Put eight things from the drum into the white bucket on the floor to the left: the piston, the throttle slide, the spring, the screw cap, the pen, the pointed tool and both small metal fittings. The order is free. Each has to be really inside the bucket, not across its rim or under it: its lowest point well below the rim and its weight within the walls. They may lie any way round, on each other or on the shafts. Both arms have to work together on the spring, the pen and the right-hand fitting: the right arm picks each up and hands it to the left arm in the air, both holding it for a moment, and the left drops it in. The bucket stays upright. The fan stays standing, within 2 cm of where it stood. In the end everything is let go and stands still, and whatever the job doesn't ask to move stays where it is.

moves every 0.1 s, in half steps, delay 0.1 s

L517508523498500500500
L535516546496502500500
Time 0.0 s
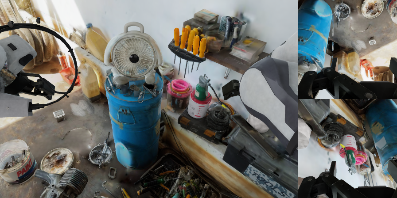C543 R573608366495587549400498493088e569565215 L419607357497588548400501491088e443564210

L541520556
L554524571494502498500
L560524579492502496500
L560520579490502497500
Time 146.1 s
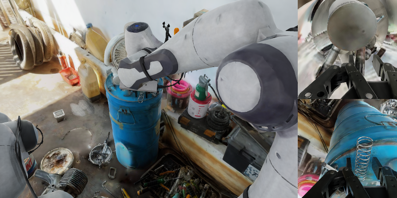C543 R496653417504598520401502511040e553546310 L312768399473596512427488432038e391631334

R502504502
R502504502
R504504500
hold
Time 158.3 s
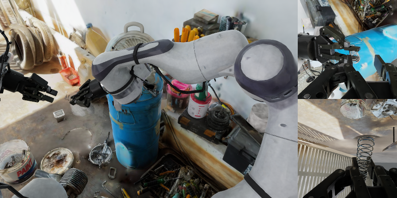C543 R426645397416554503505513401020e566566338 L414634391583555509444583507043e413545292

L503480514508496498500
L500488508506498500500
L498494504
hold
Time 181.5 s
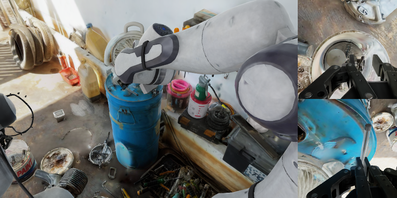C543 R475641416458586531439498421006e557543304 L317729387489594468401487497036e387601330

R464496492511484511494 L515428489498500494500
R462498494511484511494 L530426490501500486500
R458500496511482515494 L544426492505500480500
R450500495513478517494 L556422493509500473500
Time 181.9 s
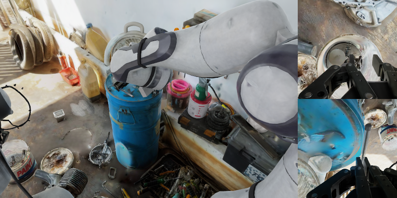C543 R470640412451582529448499415006e557543304 L319717387490594468401489496036e388592327

R458500502511484515494 L548438493507500476500
R454502503509484518494 L558438495508500471500
R450502503509482520494 L568438498510500467500
R442502501509478522494 L580434502514498463500
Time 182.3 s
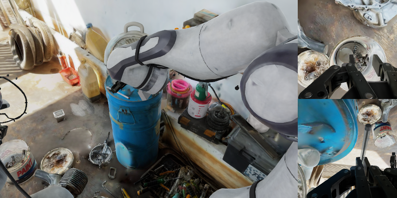C543 R465640409444578528457501410006e559543305 L325708387500596471400498495036e389584323

R452500507507484518494 L564448500512500469500
R450500507507482520494 L566446500512500467500
R444496505509480522494 L574446500514498463500
R436492504509478526494 L584444503516498461500
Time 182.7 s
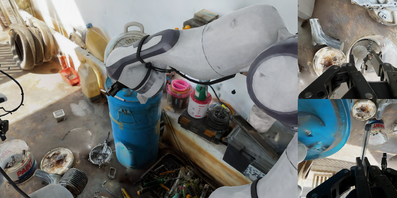C543 R459642406438574524468503405006e562545311 L334700387513596476401512494036e389578319

R428492502510476528494 L586438505518498459500
R424492502510474530494 L588434505520498457500
R426490504508476530494 L582436505520498459500
R422488504508474530494 L583434507520498459500
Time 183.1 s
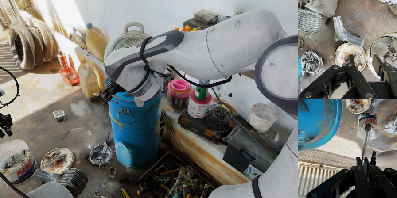C543 R451643402429569518482507402006e567549318 L346691388530594483405529494036e390572314

R420488504508474530494 L585434509522498459500
R422488506510476528494 L579438510520498461500
R416494503510476528494 L579434510522498459500
R408498499510476528494 L579430512522498459500
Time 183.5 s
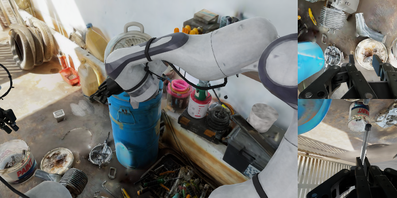C543 R443643399422561510495510401006e571556328 L357683388545589490411545495036e390568309

R410500499507478526494 L575432512522498461500
R414502503505484522494 L575430514522498461500
R422504506503492518494 L577426514524498461500
R432506510501496514494 L577426516524498461500
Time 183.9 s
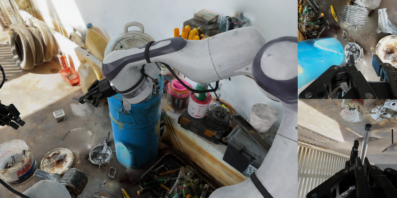C543 R432643395416554502506513401007e572564336 L369674389562579497421562498036e391564305

R449508515501500510494 L577422516524496461500
R465508520500502508494 L577420516524496463500
R477506523500502506494 L577418516524496463500
R481506523 L555434515520496471500
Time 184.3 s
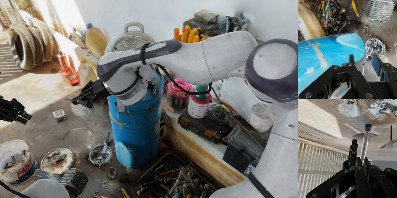C543 R429643394415553501507513401007e571566338 L379666390573569502431573500036e392562303

R483508523 L555434515521496473495
R483508521 L559428517521496473495
R483508521 L569420518522496471495
R483508521 L553432517521496477500
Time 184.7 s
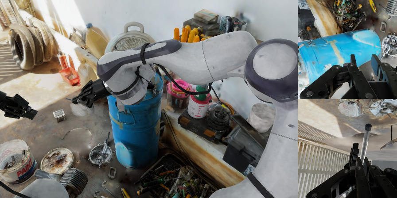C543 R429643394415553502507514401007e571566338 L388658390580560505440580503031e394559300

R483508521 L553430515519496483500
R483508519 L555424515517496485500
R483508519 L565414516515496487500
R483508517 L551428515515496489500
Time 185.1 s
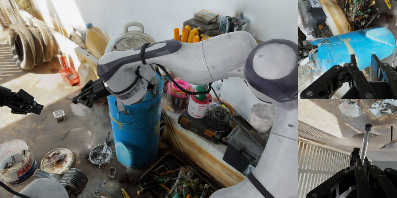C543 R428643395415552502507514401007e571567338 L398650391584554507445584505031e399555298

R485508515 L549428515514496491500
R487508513 L545430516512494493500
R487508513 L545432518512494493500
R487508513 L541436520512494493500
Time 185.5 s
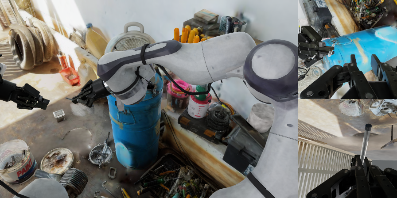C543 R428643395415552502507514401007e571567339 L404644391584554507446584507031e404551296

R487506513 L531444518510494493500
R487506513 L525448519510494493500
R487506513 L521452521510494493500
R487508513 L519454523508492492500
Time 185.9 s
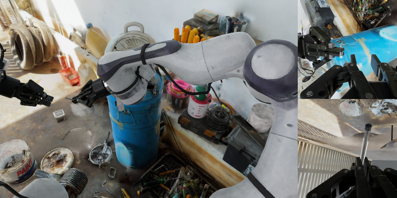C543 R428643395415552502507514401007e571567339 L409640390584554507445583508031e408548295

R487508511 L517454523508492492500
R489506511 L517454523508494492500
R490506509 L515454523510494493500
R492504508 L517454523510494493500
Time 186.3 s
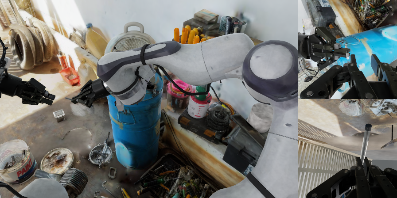C543 R428643396414551501507514401007e571568340 L411638390584554507446584507031e410547294

R492504508 L513458523510494493500
R492504508 L509462524508494494500
R492504508 L505464524508494492500
R492504508 L505466524508494492500
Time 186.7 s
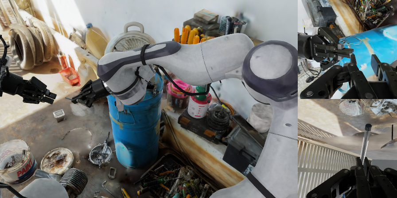C543 R428643396414551502507514401007e571569340 L412637390584554507445583507031e411546294

R492504508 L503466524510494491500
R492504506 L503468526510494491500
R494502504 L503468526510494491500
R496500502 L503468526510494491500
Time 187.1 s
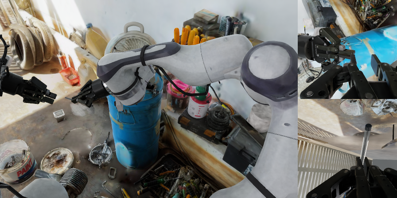C543 R427644397414551502506514401007e571570341 L412637390584554507446584507031e411546294

L503468526510494491500
L501466526510494493500
L499472520508496494500
L497478514506498498500
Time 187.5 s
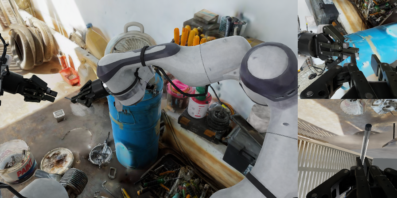C543 R426644397414550502506513401007e571570342 L413635392585552510447585507031e412546294

L497482512506498498500
L497484512506498498500
L495486510506498498500
L495486510
